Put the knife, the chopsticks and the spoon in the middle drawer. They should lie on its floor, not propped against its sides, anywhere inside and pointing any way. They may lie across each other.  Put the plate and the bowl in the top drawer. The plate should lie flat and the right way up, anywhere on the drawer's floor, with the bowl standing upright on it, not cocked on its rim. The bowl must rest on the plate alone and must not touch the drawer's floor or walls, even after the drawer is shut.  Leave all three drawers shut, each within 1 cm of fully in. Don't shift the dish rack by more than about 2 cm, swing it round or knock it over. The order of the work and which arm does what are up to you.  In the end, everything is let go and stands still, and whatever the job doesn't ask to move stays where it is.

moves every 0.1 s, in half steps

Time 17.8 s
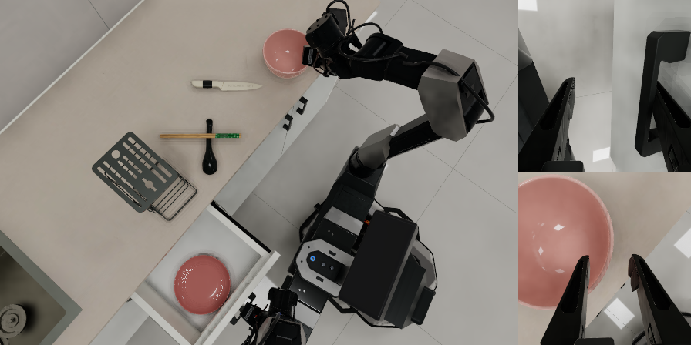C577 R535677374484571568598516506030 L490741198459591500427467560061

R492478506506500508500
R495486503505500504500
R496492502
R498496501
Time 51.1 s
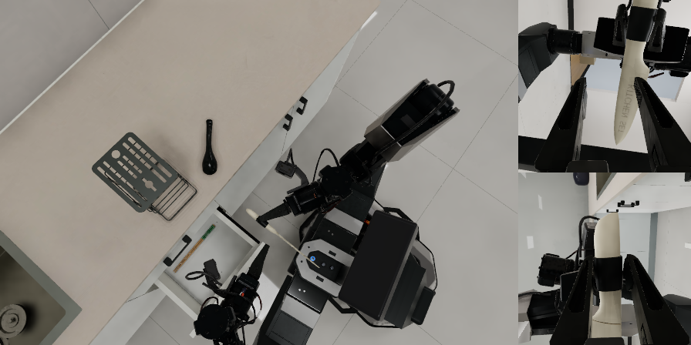C577 R498674260409510461507599510023 L503677247548517586506401516042

R518504482491494500490 L507470501513506504500
R505504493 L503486501506502504500
R499506498 L500494500
R499504498 L500494500
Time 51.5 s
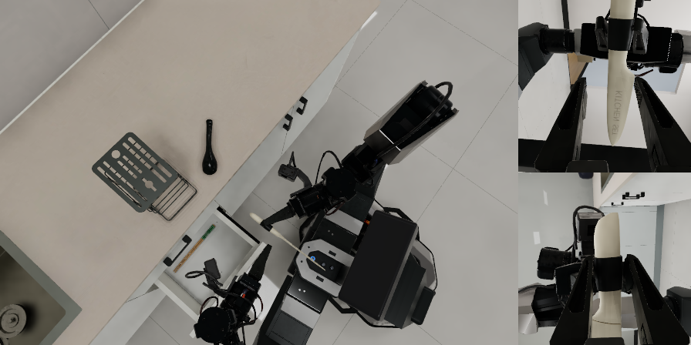C577 R499674259409509458506600508023 L503674247549514586508401512042

hold
hold
hold
hold
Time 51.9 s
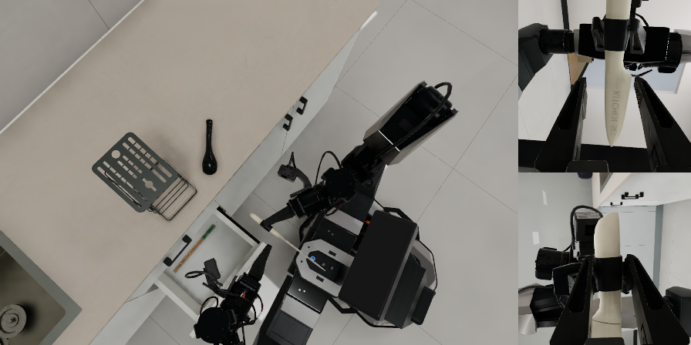C577 R499674259410509458507599508023 L503674247549514586508401511042

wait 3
L508498516
L515496530
L524500537
L524504539
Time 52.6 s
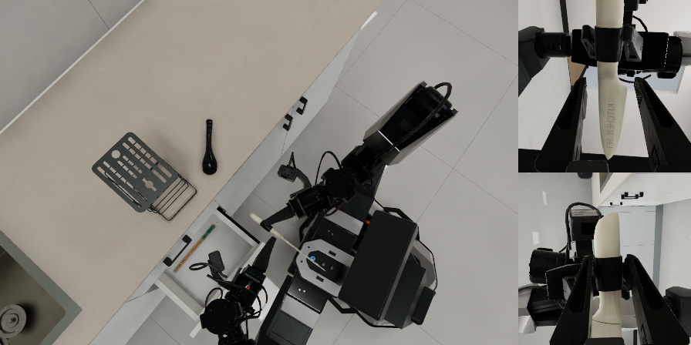C577 R499674259410509458507599508023 L506673252549513586509401510042

L523506536
L521508532
L514506520
L508504512
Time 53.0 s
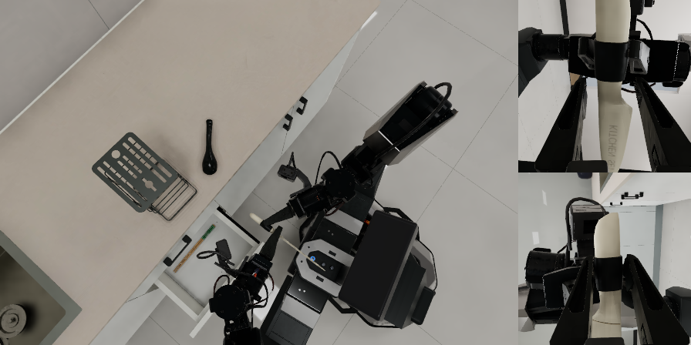C577 R499674259410509458507599508023 L509674257550513586509401510042

L503502505499500498460
L502504504499500498460
L501504502497500499473
L501502502500500500480
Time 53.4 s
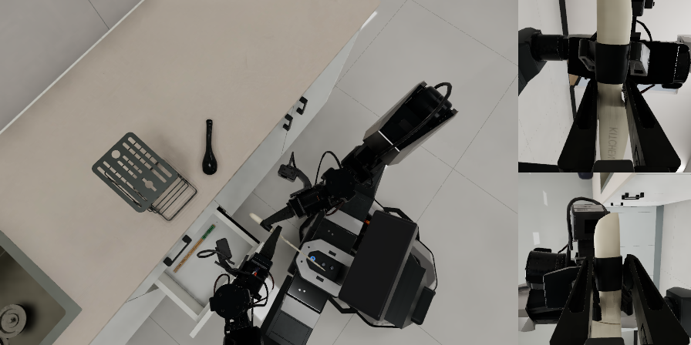C577 R499674259409509459506599508023 L509674257550513586508401510022

L501500502500500500480
L502502499500500500480
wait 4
R500500500500500500516
R500500500500500500516
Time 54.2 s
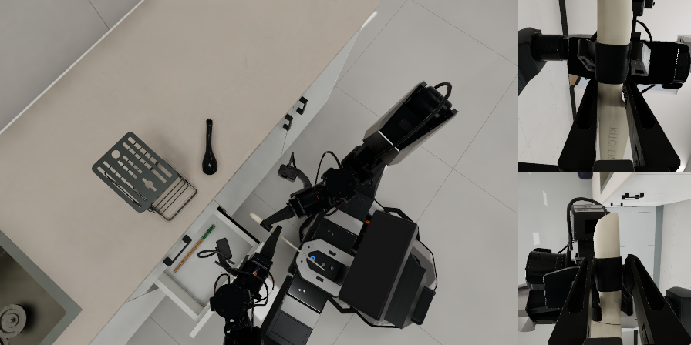C577 R499674259409509459507599508030 L509674257550513586508401510021

R501500502500500500513
hold
R524496512501500497500 L479508481495496498490
R547494521503500496500 L463514463491492496490
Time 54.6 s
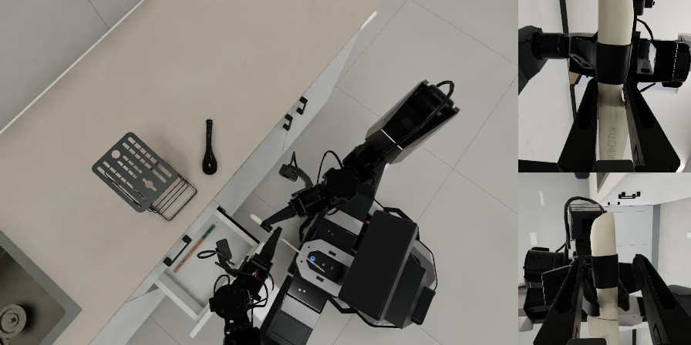C577 R501675260410512459509599509037 L508675256550514586508401512021

R549494538510506488500 L446550469476480492490
R537498551515514481500 L439582486464470487490
R487496554519524477500 L436610492453464483490
R442498550522530473500 L434620493451460482490
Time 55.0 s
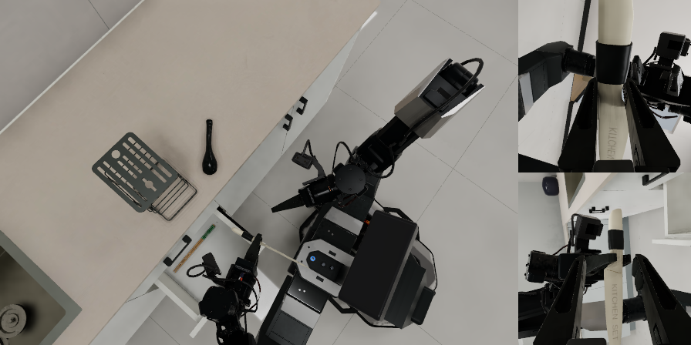C577 R504677269409531472526594520037 L497690253534532589495407535021

R417506553524532468500 L433618487452458484490
R415512559524532463500 L433618483454458485490
R417512567522530460500 L432618476456458489490
R422512571518528457500 L429620471455458491490
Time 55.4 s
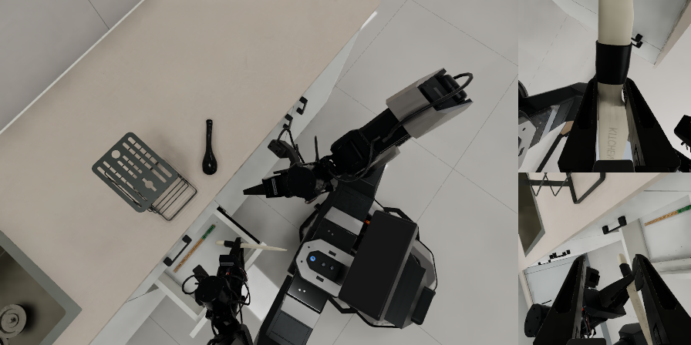C577 R490680281418557497555579526037 L483713250512556582474422557021

R425510578515530454500 L428620465454456494490
R426510583512530453500 L427618463455454496490
R426512587509530455500 L425616459459454499490
R425518590504530455500 L425616458460454500490
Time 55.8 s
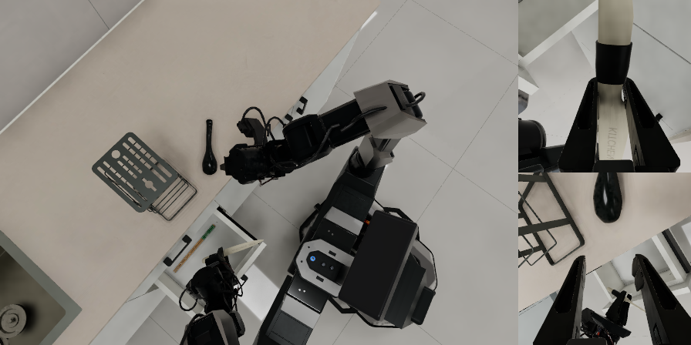C577 R477682297442580516581556518037 L469736243489578562453441566021

R430524583502526463500 L424618451460452505490
R434528577501524470500 L422618448460452509490
R449526559501518479500 L425620446463454512490
R461524542501514488500 L427620450469458514490
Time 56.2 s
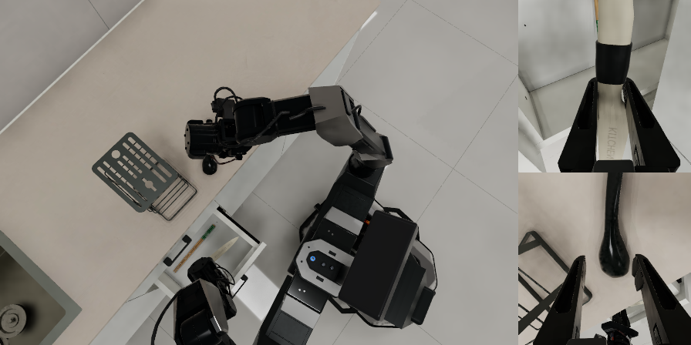C577 R467686310460589524592540506037 L454759233467589532436454562021

R480516522500508496500 L443624471479472508490
R490506507 L453626492488482504490
L460626509495490503490
L463624516
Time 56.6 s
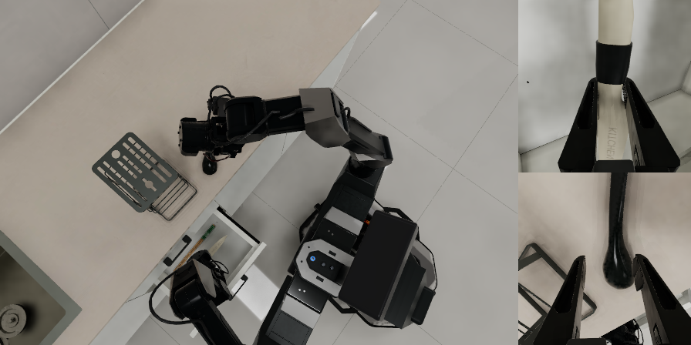C577 R465688312462589524592538504037 L445782232461589522432456558021

L470608515
L473594514
L480570510
L483550511
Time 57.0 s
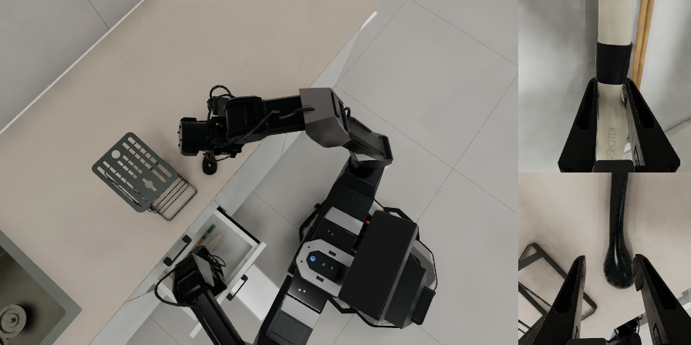C577 R465687312462589524592539504037 L441799235460589521431456558021

L491524505
L494508501
L496500497
L496500497
L496500497
L496500497
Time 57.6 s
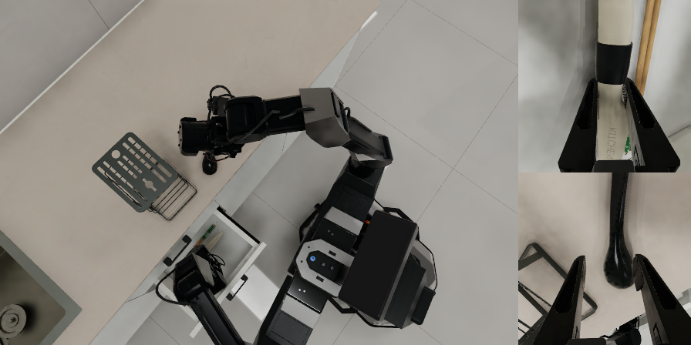C577 R465687312462589524592539504037 L440801236460589521431456558021

hold
hold
hold
hold
R496520509500498491500 L500500500500500500514
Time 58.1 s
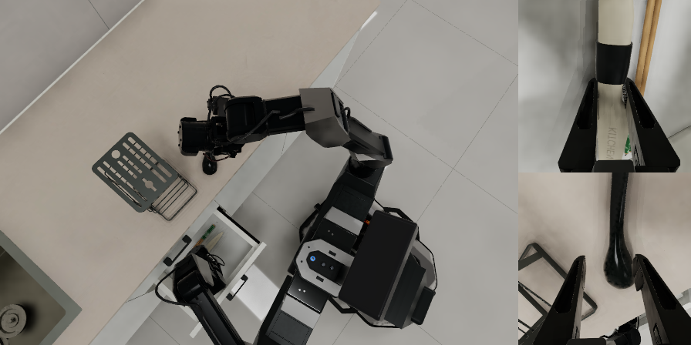C577 R465687312462589524592538504037 L440801235460589521431456557022

R491538518500496482500 L500500500500500500510
R487554522502498481500 L500498500500500500508
R485560519502500486500
R488550513500500491500 L508480494
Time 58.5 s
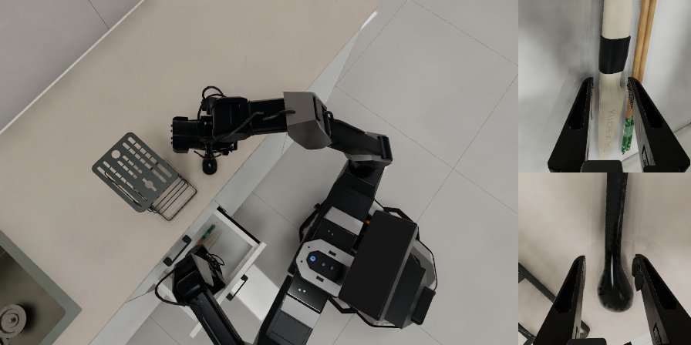C577 R463696315470592524595529505037 L440800236460589521431456557030

R490538512 L513460491
R495524507 L519430488
R500514504 L519412488
R501510502500498500463 L526394485
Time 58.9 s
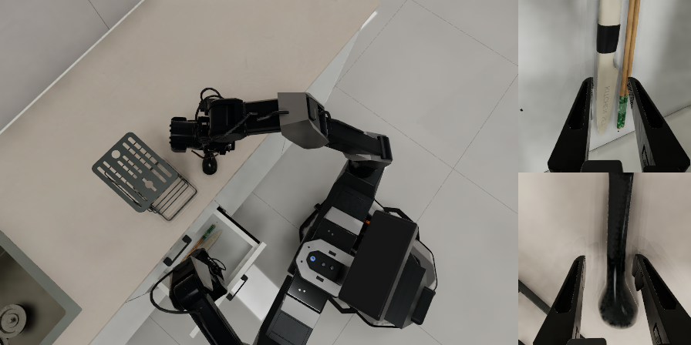C577 R461699316471592524596529505030 L443788232461590521431457557030

R501510502500498500463 L528386481
R503506501501500497477 L535380489505506497512
R503502501501500497486 L539380498509512495512
R501476502499500503486 L549386513516522492507
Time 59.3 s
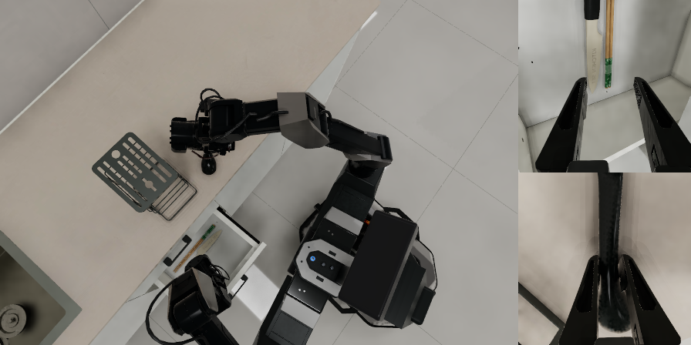C577 R461700316471593524596529506015 L450766231465590527433456559042

R501452502500500504486 L557390527523530488500
R503426487502494521490 L560396534527534486500
R503412471503488537490 L561398536530536489500
R537438427506472533490 L560400534532536493500
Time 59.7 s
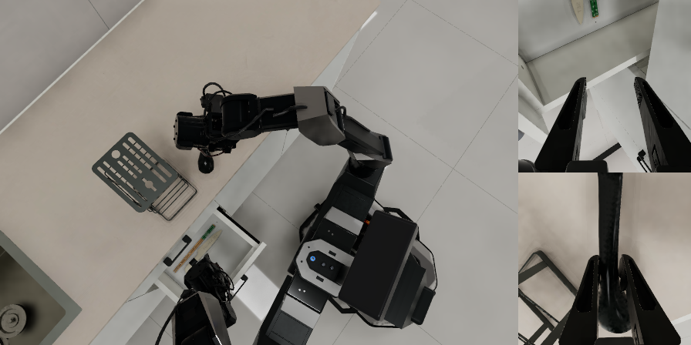C577 R461688313456586524590543511015 L462746238482585550444449565042

R556464390506458529490 L561402532533536494500
R571488370501454529490 L560402530534536496500
R574496368495456534490 L559402528535536498500
R576492376487460540490 L557404525536536500500
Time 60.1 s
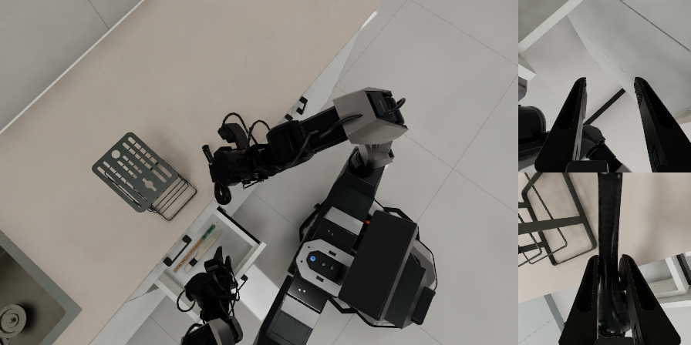C577 R471684289433573507571562533015 L474727243501570571459436565042

R577490387481462541490 L556404521535534502500
R579490399477466539490 L554404517537534506500
R578490406474468538490 L556402517538534508500
R581488412471468535490 L554406513536534509500
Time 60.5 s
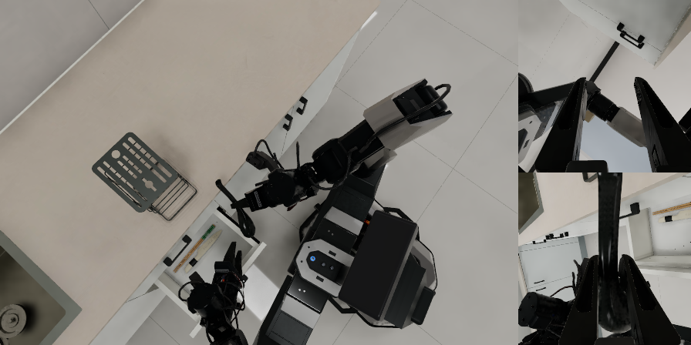C577 R484681269416550479542584533015 L484709247519551584476420555042

R584486419469466532490 L555406510537534510500
R589484428469464527490 L551406508538532512500
R592482433468466525490 L551406503539532514500
R584486448472470521490 L547410501539530514500
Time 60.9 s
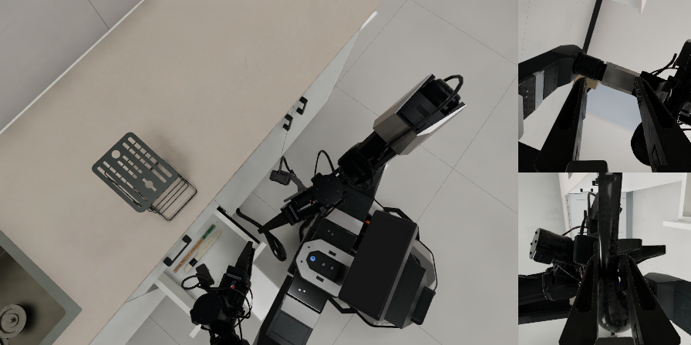C577 R500676254416524451517597519014 L494691248535532588493407536042

R576490459478472518490 L545412500536528513500
R561494474484478513490 L538426499530522511500
R550496479488482508490 L532436497529518512500
R526504489496490502490 L526454498521514510500
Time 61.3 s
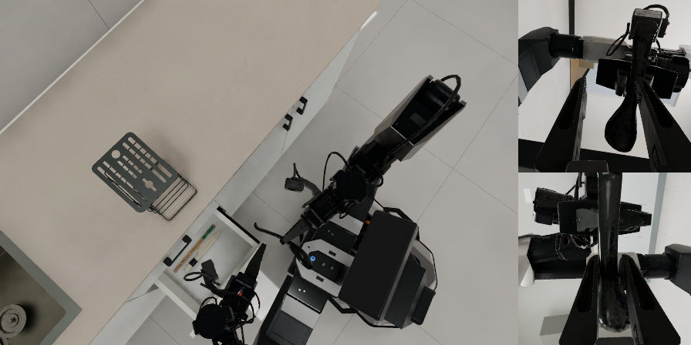C577 R510673249423510438506599509014 L501678247546517587505402517042

R512506496 L521462498517512507500
R503506501 L513476498509508504500
R503504501 L506490499
R503504501 L504496500
